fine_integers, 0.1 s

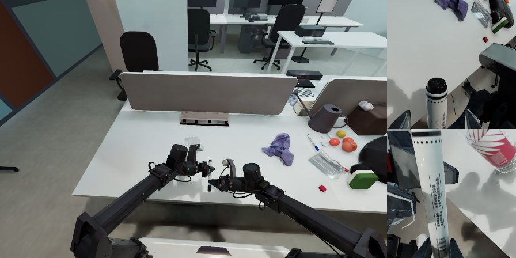R 266 11 191, 26 88 -39, 49 -47 -73, 14. L 310 26 226, 33 -80 -49, -46 -59 66, 46. Camera -58 77 851, 70 3 -72, 5 -100 0
26563,1104,19131,-19915,-3688,-5998,1442,30966,2580,22600,21285,-3394,6608,4616

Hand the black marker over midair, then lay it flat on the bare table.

26567,1103,19129,-19932,-3668,-6013,0,31006,2559,22602,21280,-3375,6613,144
